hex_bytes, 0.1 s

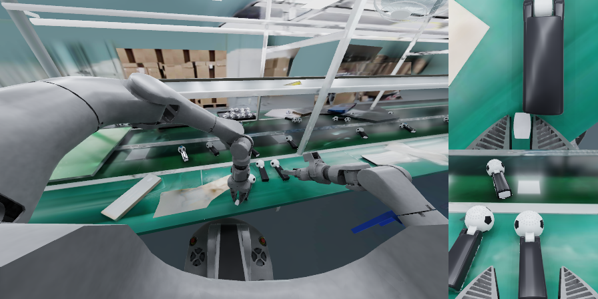R 381 513 549, -17 64 75, 98 0 22, 70. L 69 585 405, 0 100 0, 89 0 -45, 22. Base. Camera 600, 0 55 84, 100 0 0

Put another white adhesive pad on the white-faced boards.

8008008008008008006A07F7803805802803808DAA800800800
